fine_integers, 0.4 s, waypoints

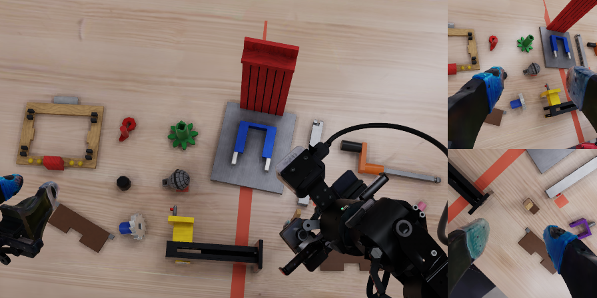R 227 -82 159, 27 30 -92, 74 -67 0, 45. L 214 245 242, 79 -39 -48, -20 -90 40, 50. Camera 45 9 909, 33 3 -94, 9 -100 0
22695,-8234,15894,-26753,-11803,-5617,4507,21399,24536,24218,23679,93,12563,5009

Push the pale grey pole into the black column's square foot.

20468,-1031,11952,-24238,-17900,-3209,4500,21395,24529,24220,23675,96,12561,4923
